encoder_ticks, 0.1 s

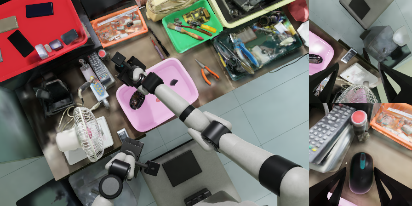R joints -27 -19 -11 -50 -11 41 -11, 636 45 33, 56 31 -77, 48 -88 0, 64. L joints -43 83 -62 -141 -29 4 -71, 296 174 143, -3 -1 -100, -69 73 2, 89. Camera 320 58 1102, 12 -6 -99, -46 -89 0
1743,1832,1924,1478,1927,2517,1918,64,1558,2991,1339,440,1720,2092,1237,89

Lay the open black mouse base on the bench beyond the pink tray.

1743,1834,1925,1472,1927,2521,1920,64,1558,2991,1339,440,1720,2092,1237,90
